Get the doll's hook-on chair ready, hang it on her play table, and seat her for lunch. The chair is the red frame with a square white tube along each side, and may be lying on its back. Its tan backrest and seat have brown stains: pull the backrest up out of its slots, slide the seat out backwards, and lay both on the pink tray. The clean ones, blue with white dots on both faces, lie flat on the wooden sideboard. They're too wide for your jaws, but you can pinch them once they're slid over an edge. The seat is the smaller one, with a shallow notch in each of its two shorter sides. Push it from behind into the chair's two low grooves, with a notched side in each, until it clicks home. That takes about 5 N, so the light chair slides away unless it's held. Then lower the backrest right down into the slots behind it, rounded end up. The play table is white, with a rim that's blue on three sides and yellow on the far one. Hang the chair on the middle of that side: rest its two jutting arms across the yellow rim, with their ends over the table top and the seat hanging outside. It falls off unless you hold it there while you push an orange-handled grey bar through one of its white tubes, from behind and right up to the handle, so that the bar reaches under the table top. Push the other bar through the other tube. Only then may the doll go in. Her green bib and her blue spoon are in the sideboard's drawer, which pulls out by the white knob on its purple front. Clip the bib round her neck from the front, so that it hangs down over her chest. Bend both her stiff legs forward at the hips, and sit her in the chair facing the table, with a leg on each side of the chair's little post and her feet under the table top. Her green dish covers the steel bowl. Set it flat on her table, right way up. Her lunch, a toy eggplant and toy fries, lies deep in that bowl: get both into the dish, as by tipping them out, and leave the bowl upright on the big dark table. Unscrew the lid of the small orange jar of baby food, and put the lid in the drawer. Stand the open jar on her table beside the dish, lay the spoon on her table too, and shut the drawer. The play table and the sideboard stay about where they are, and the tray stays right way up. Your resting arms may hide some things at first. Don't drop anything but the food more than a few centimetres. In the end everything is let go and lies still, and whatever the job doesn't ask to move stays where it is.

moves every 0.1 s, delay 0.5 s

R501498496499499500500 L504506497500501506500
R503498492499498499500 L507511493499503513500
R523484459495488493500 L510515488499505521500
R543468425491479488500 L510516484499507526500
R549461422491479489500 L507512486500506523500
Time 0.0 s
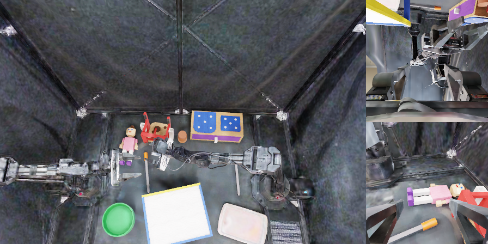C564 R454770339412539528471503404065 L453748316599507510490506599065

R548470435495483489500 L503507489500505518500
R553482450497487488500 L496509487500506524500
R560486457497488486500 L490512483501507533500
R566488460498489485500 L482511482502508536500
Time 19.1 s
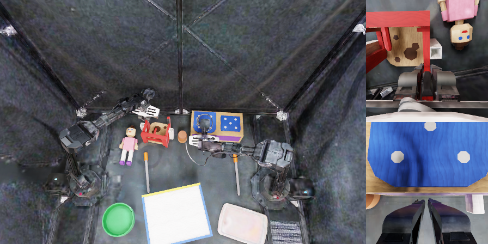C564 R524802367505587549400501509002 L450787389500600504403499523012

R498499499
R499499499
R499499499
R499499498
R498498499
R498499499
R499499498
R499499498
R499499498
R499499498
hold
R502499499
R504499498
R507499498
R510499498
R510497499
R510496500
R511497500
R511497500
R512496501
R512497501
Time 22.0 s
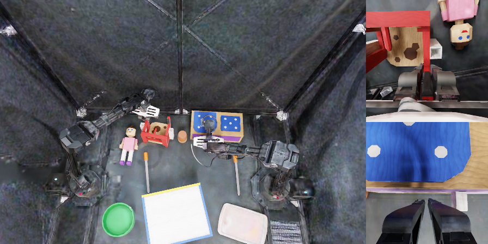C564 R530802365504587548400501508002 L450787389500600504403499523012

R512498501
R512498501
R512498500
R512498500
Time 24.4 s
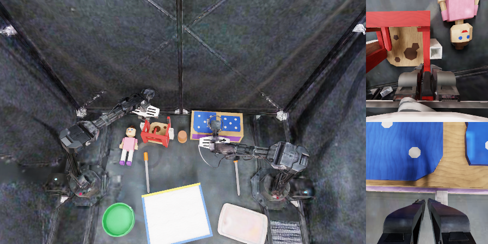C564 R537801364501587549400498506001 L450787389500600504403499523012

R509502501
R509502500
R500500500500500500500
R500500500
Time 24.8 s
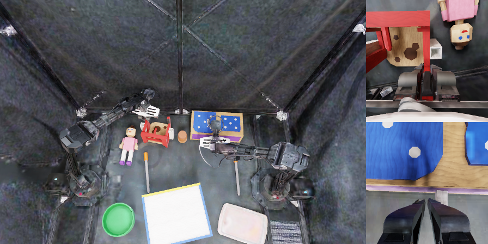C564 R537801364500587550400497505001 L450787389500600504403499523012

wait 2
R502501500
R502501499
R502501500
R502501500
hold
R497494492 L500490499
R494489486 L500482498
R499471475500498500500 L500468487
R503454469499495501500 L500457478
R512449468497484500513 L503451470502501497490
R521455470495476498513 L506451467503503495490
R528461474493471497519 L509457466505507490490
R531465476492470496513 L511462466506511486490
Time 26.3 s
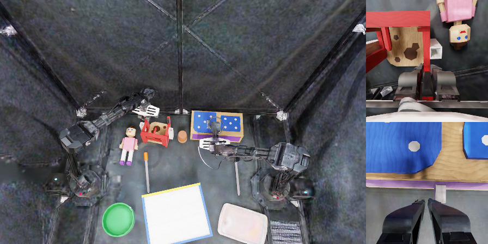C564 R537800362502587549400499506002 L450785389499600503403499523012

R531467478492470496518 L512469465508515482490
R531469477491471496512 L515473464510517478490
R528472478492472497508 L514475464512517476490
R526473480492475497500 L512476464513517476490
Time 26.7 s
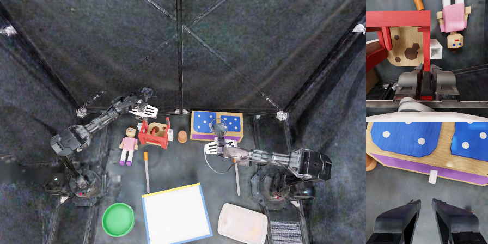C564 R541783350494589545401501483017 L450770380503600505403501525012

R519476484493479498500 L511477466514515476490
R513478487495482499500 L511479469514513477490
R509484491496487500500 L515485474514511478490
R505487493497490500500 L519491479513509480490
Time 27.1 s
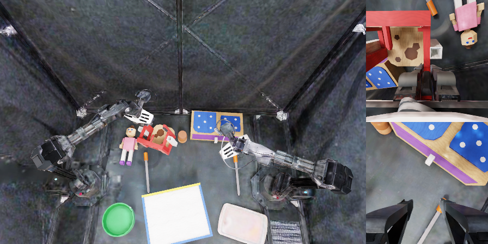C564 R551772342485593533414504450037 L454759370523597512410517540012

R502489496498493500500 L527497486512507481490
R501491497498494501500 L531502491511505483490
R499494498499496501500 L540509497510503484490
R497496500 L546515500510502486490
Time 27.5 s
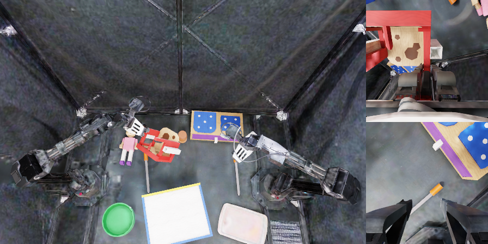C564 R561763335482596519434502425039 L458748358556580521429533562012

R496497501 L545522502508501489490
R495498501 L541525502507500492490
R495498501 L539529502508498492490
R495498501 L541533501509497492490
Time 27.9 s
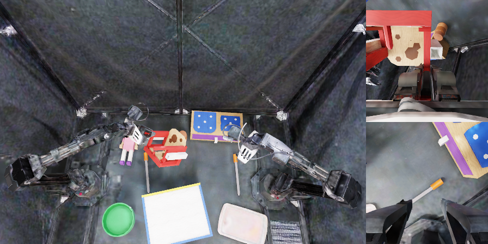C564 R564760333481597515440501420039 L466746353573563526442537573012

R495498501 L534531499509497493490
R495498502 L526528497508496494490
R495498502 L523534494512495493490
R495498501 L525542491517494493490
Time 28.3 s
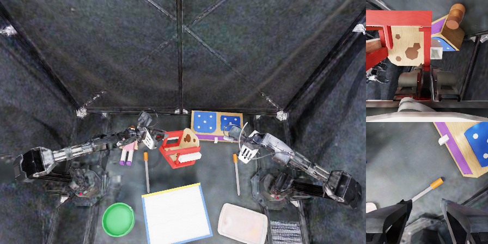C564 R564760333481597514441500419039 L482750354583546532450536579012

R495498502 L519545484522494493490
R495498501 L511543477524494493490
R495498502 L501534477523495494490
R495498501 L494526478521496495490
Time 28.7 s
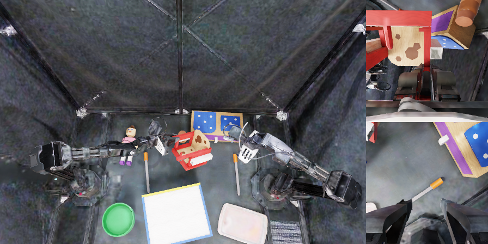C564 R564760333481597514441501419039 L494759353586534539451532581012

R495498502 L491518482517497496490
R495498502 L490514487513498497490
R495498502 L491510490510499498490
R495498502 L492509490508499499490
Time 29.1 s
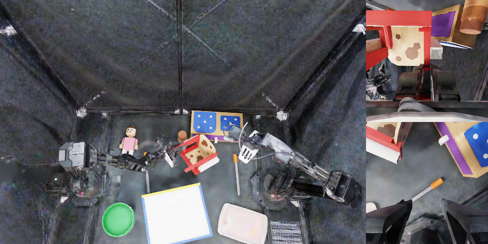C564 R564760333481597514441501419039 L501772349585517550447519583012

R495498501 L494506492505500500490
R496499501 L495505494
R497500500 L496504496
R497500501 L495504497
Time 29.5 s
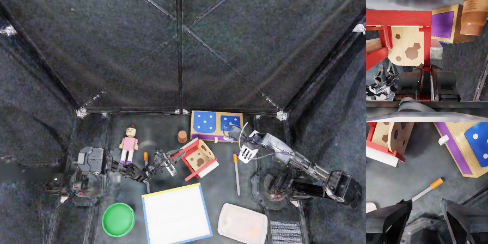C564 R564760333481597514441501419039 L500778343583499556444504583012

R497500501 L496504497
R497500501 L496504496
R498500501 L496504497
R498499500 L496504497
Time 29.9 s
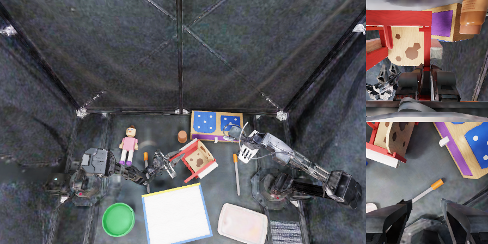C564 R564759333480597514441500419039 L499779342582495556444501583012

R498499500 L496504497
R498500501 L497503497
R498501501 L498502498
R498500500 L499501498
R498500500
R498500501
R497500500
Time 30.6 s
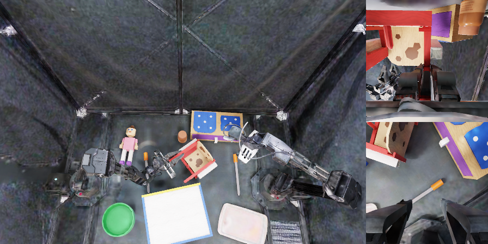C564 R564759333480597515441500419039 L498780342582495556444500583012

R498501500
R498500501
R498500501
R497500500
R498500501
R498500501
R498500501
R497500500
R498500501
R498499501
R498500500 L503507500499501500490
L505514500497502500490
R498500501 L505517500497502500490
R498500501 L505514502497501499490
R498500500 L505509503
L504507505
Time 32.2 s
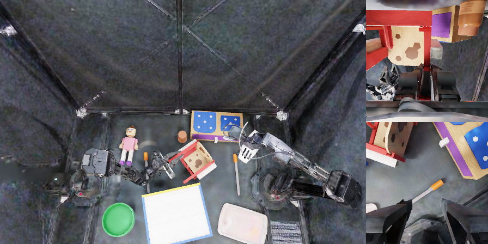C564 R564759333480597515441500419039 L498780341583495556444499583012

R498500501 L503504504
R498500501 L502503504
R498501500 L502502505
R498500501 L502501504
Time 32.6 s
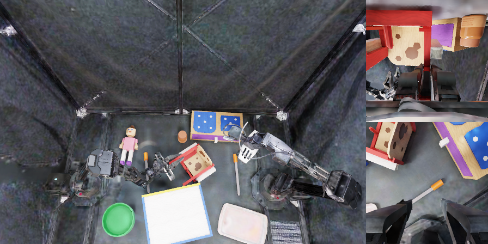C564 R564759333480597515441500419039 L498787339585498553447500585012

R498500501 L502502505
R498500500 L502502504
L502501504
R498500501 L502502504
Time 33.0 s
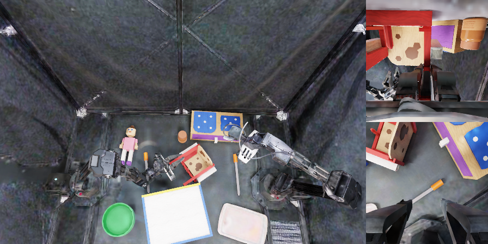C564 R564759333480597515441500419039 L499788340585497553447501585012

R498500500 L502501504
R498500501 L501501504
R498501500 L501500503
R498500501 L500500503
R498500500 L499501502
R498500501 L499501502
L499501502
R498501500 L499501502
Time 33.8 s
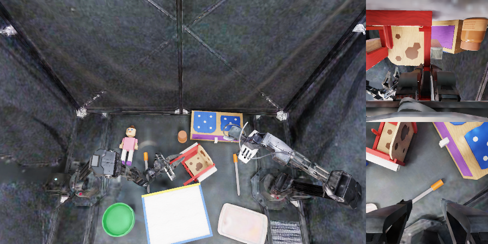C564 R564759333480597515441500419039 L499788340584497553447502585012

R498500500 L500501502
L500501502
L499501502
R498500501
R498500500 L499501502
R498500500
L499501502
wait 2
R486505501500504500500 L499501501500500500529
R473509502501508500500 L500501501500500500529
R455515503502512498500 L499500501500500500522
R444518503503514498500 L500500498
R443518503503514498500 L501501496
R447516503503513498500 L501500496
R456512504503511498500 L494492492
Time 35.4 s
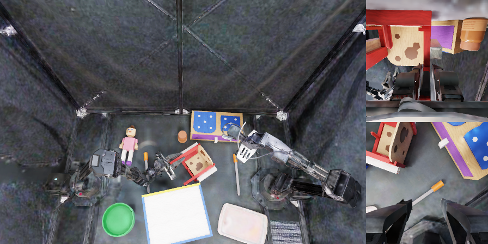C564 R562760334480597515439500421039 L499788340584497554446502584017

R464510503503509499500 L487485487
R473506502503506500500 L483469483
R479503502502505500500 L483458480
R485501502502503500500 L486453485502502504500
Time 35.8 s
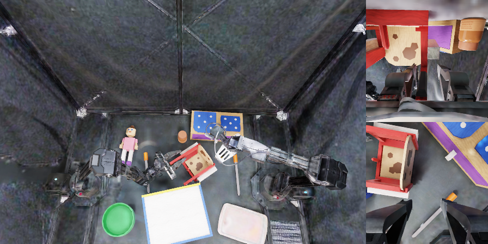C564 R543767335487597519424503435039 L499788342584497555446502584039

R488500501502503500500 L489452490503502508500
R494498500 L495468500508504519505
R498498499 L501486507513507528505
R499496499 L501496512516511533507
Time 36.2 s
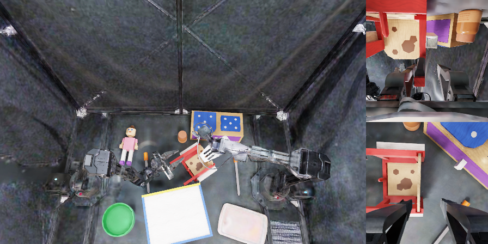C564 R531771337492597522417506444039 L495781340583497555445502583039

R499496500 L501495513518514533505
R500496500 L499489507520518531507
R500496499 L496486502520521529505
R500496500 L492484498519522525506
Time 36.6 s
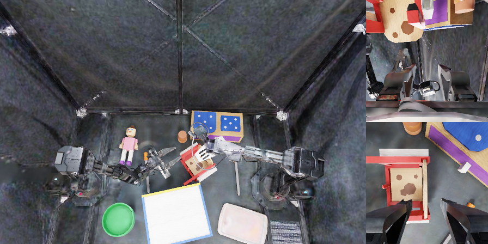C564 R527773338494597523415507447039 L493767339585505553448486585042

R500496499 L490484497517521521500
R500496500 L484481492521527521500
R500496500 L478479489524532523500
R500496499 L477482488525534522500
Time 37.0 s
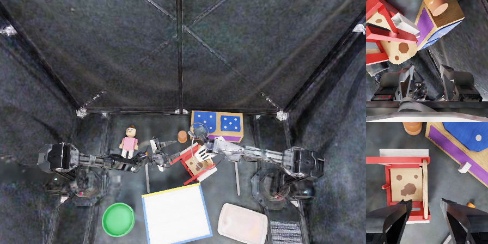C564 R527773338494597523415507447039 L492768344585527545472452583050

R500496500 L480487486521532519500
R501497500 L485494485520530518500
R500497499 L488498485521530518500
R500497499 L490504488521531520500
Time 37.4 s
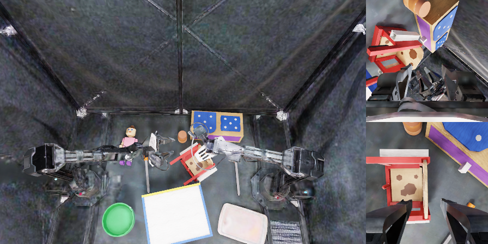C564 R527773338494597523415507447039 L486763344585546527520427565056

R500497499 L492508490521530520500
R501497500 L492513494520530521500
R500497499 L491517498520530522500
R500497501 L488516500519531523500
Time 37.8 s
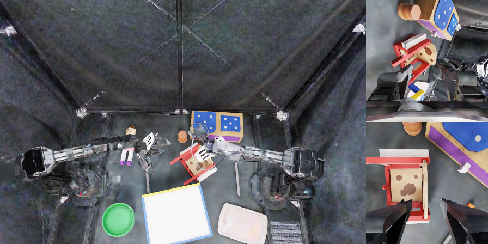C564 R527773338494597524415508447039 L478759341578561510558422525056

R500497500 L486516503519531524500
R501498500 L484514506517530525500
R500497500 L483511509516528524500
R500497501 L484507508513524521500
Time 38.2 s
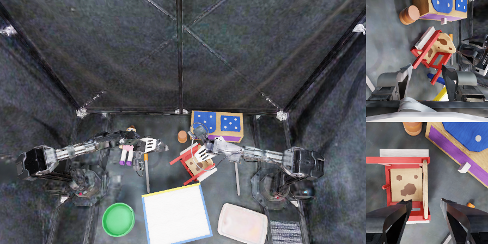C564 R527772337494597524415508447039 L474762339564577503576438479056

R501497500 L486505508511521519500
R501497500 L490504505508516515500
R500497500 L492502503506512512500
R501498500 L495502501503509509500
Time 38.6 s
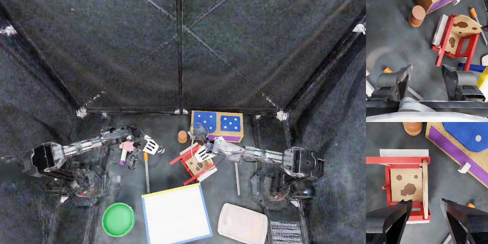C564 R527772337494597524415508447039 L468766343541591504573470439056

R500497500 L497501500502508507500
R500497500 L499501498501505504500
R501498500 L501501497501503503500
R500497500 L502501496
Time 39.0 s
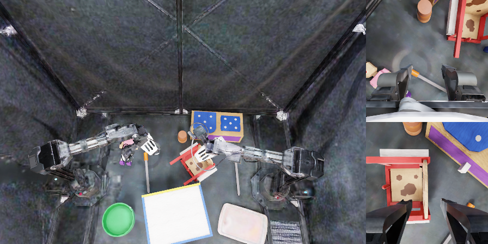C564 R527772337494597524415508447039 L464768347525597509562491422056

R500497501 L502501495
R500497501 L502501495
R500497501 L503502495
R500497500 L501501497
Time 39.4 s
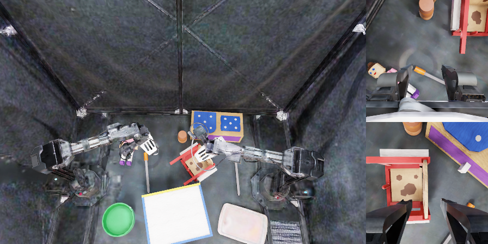C564 R527772337494597524415508447039 L462768349518598511557499418056

R500497500 L501500497
R501497500 L501501497
R500497500 L501500497
R500497501 L501500497
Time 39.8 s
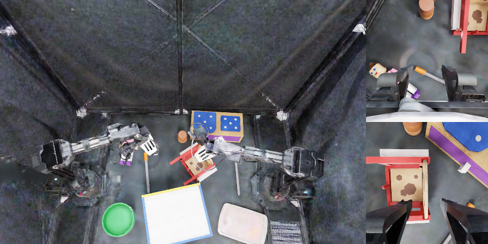C564 R527772337494597524415508447039 L462768348517598512556500417056

R500497500 L501501497
R500497501 L501501497
R501497500 L501500497
R501497500 L501500497
R500497500 L501501497
R500497500 L501500497
R501497500 L501500497
R501497500 L501501497
R500497500 L501501497
R501498500 L501500497
R500497500 L501500497
R500497501 L501501497
R501497500 L501501497
R500497501 L501500497
R501504501 L501500497
R501510502 L501501497
R501516502 L501501497
R502520503 L501500497
R502523504 L501501497
R503523504 L501500497
R504521505 L501500497
R504519504 L501501497
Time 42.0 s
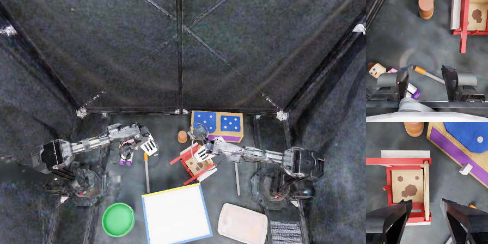C564 R526774338492597525415507447039 L462768348517598512556500417056

R504516504 L501501497
R504514504 L501500497
R504510503 L501500497
R505507503 L501500497
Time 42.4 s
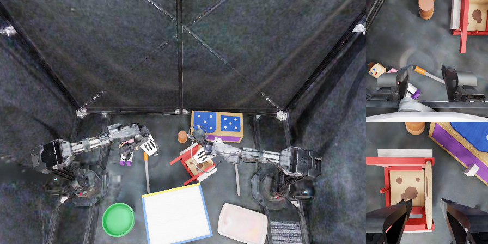C564 R525780338492597525416507446039 L462768348517598512556500417056

R505505502499501499460 L501500497
R505505502499501499460 L501500497
R505504502500501499475 L501500498
R504504501500500499495
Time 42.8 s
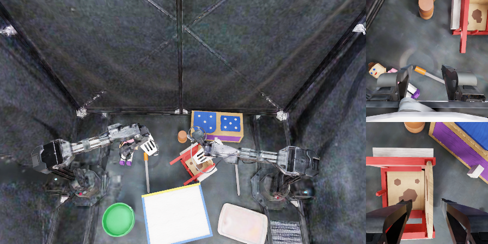C564 R525784339492597525416507446039 L462768348517598512556500417056

R504504501500500499495
R504504501500500499495
R504505501
R504504501
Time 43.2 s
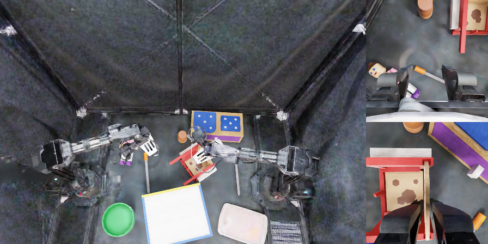C564 R525784339492597525416507447005 L462768348517598512555500417056

R504504501
R504505501
R504504501
R504504501
R504505501
R504504501
R505505501
R504505501
R505504501
R505504501
R504505501
R504504501
R504504501
R504505501
R504504501
R504492501
R503480500
R501467500
R498458500
R498454500
R498453500
R498458499
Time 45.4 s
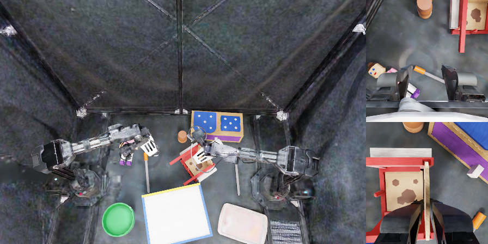C564 R525784339493597524415507447005 L462768347517598511555500416056

R499462499
R498469499
R499475499
R500480499
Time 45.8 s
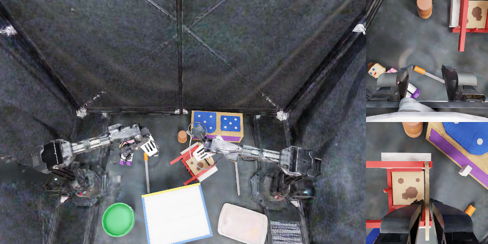C564 R525772339495597524415508448005 L462768347517598511555500416056

R499484498
R500488499
R500492499
R500494499
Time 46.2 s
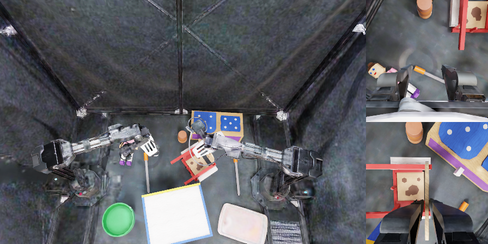C564 R524762339494597524415508448005 L462768347517598511555500416056

R500494499
R501495499
R500495499
R501495499
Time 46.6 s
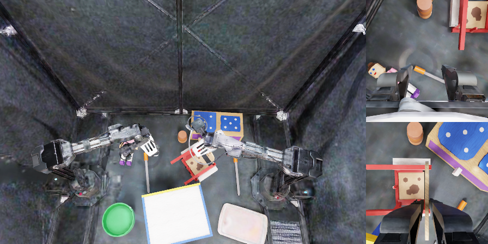C564 R524758339494597524415508448005 L462768347517598511555500416056

R501495499
R500495499
R500495499
R501495500
R501495499
R500495499
R501495499
R500495499
R500495499
R500495499
R500495499
R500495499
R500495500
R500497500
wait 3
R505493492496506498495 L515506500
R510488484492512495495 L530510501
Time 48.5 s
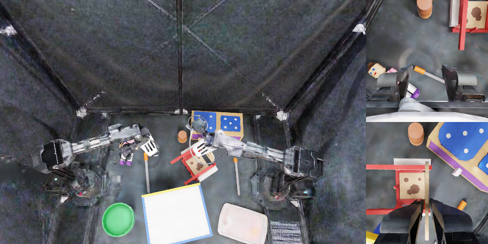C564 R524756339493597524415507447005 L462768347517598511555500416056

R518486469486522491495 L550517502499501500500
R523489459481529487495 L561520502
R526491453478532484495 L563520502499501500500
R527491451477534483495 L561519502
R527493451477534483495 L551514501499500500500
R527496452478533483495 L542511501
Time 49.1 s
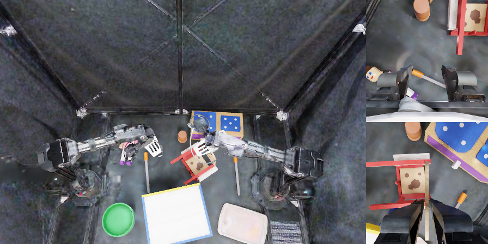C564 R526753336496598521412506452005 L466770347516598511555501416056

R528503453479533481495 L531506501
R529510453480533479495 L524503501
R528522454483533475495 L518500500
R528532454484533472495 L514498501500500499500
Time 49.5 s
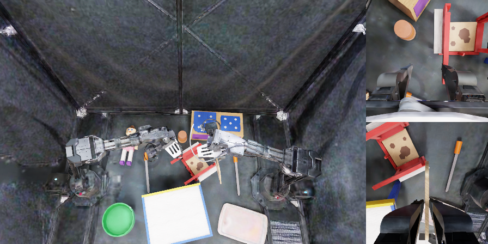C564 R534748321513599495402512487005 L487778348515598510553500415056

R528542455485532470495 L508497500
R528546455486531469495 L504495500
R527549455487530468495 L502494500
R527549455487530467495 L501495499
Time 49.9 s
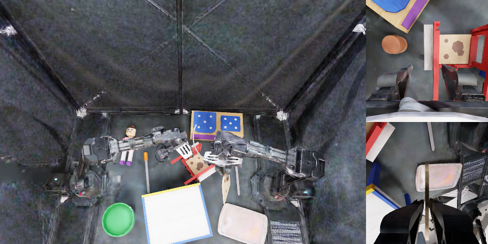C564 R543748302524588459411536527005 L500783348514599509553500415056

R525546457487528469495 L501494499
R523543461488526471495 L501494499
R519539469490521476495 L501494499
R517536475492517479495 L501494499
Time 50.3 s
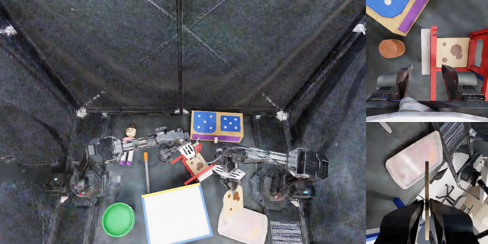C564 R551762286529570435444568547005 L502784348513599509553501415056

R512534483495511484495 L501494500
R510533489496507489496 L501495500
R508530493497504492496 L501495500
R507526496498502493496 L501496500
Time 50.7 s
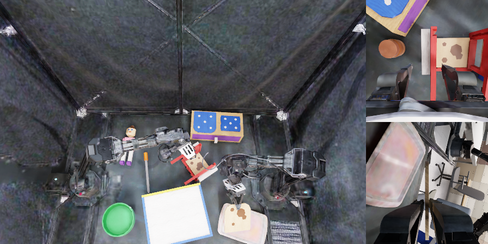C564 R557777273523551417483586548005 L503784348513599509553501415056

R507520497498501494496 L501495500
R508516497498501494496 L501495500
R508509496498501494496 L501496500
R509505496498501494496 L501496500
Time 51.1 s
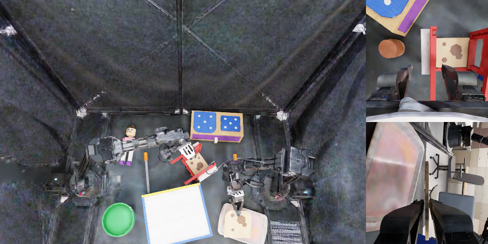C564 R559789268519544412499589545005 L503784348513599509553501415056

R509503496497501495496 L500496500
R508502497497501495496 L500497500
R508502497498501495496 L500497500
R508501497498502494496 L500497500
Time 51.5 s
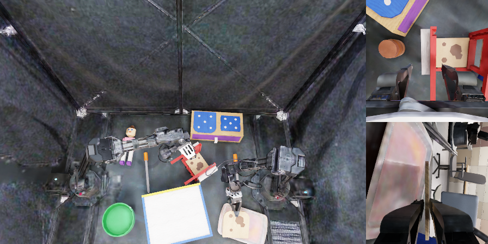C564 R559795268518544412500589545005 L503784348513599509553500415056

R508501497498502494496 L500497500
R507501497498502495496 L500497500
R508501497498501494496 L500498500
R508501498498501495496 L500498500
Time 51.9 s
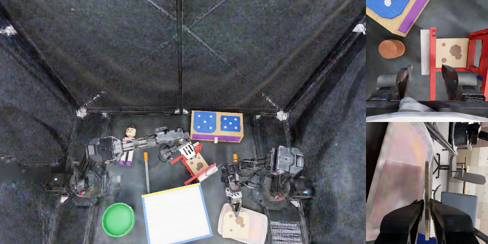C564 R559795268519544412500589545005 L503784348514599509553500415056

R508501497498501494496 L500498500
R509501497498501494496 L500498500
R509501497498501494496 L500498500
R509501497498501494495 L500498500
R508501498498501494496
R509501497498501495496
R506501498499501496496
R505501498499501496496
R505501499499501496496
R505501499499501496496
